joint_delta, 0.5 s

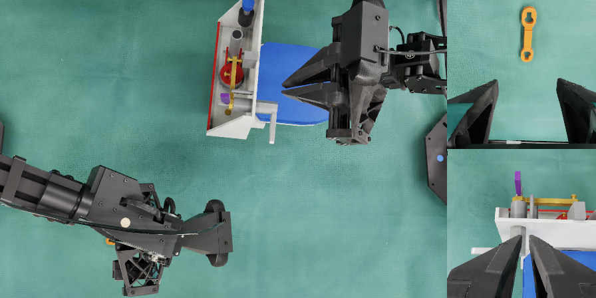R joints -9 -24 38 9 24 -11, 49 -86 250, 6 78 -62, 100 -8 0, 2. L joints -20 20 8 -8 81 -22, -146 146 75, -2 34 -94, -100 -9 -1, 49. Camera -143 22 801, 20 -4 -98, 2 -100 4

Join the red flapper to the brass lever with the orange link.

R500500500500500500499 L499508506494491501501
